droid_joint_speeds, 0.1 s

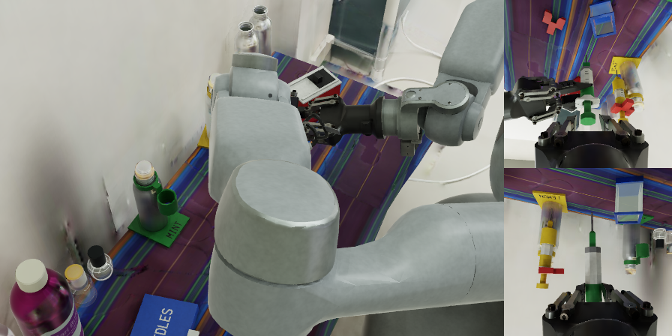R joints -5 41 -75 127 -126 -7 -71, 467 -54 203, 93 25 -26, -29 95 -9, 25. L joints -55 -49 98 -108 88 -18 -13, 467 -42 265, 19 -69 -70, 96 29 -3, 35. Camera 141 676 1068, 29 -55 -78, -89 -46 0

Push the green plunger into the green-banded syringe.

[0.00, 0.00, 0.00, 0.00, 0.00, 0.00, 0.00, 1.00, -0.26, 0.22, 0.09, -0.11, 0.14, -0.18, -0.24, 0.62]
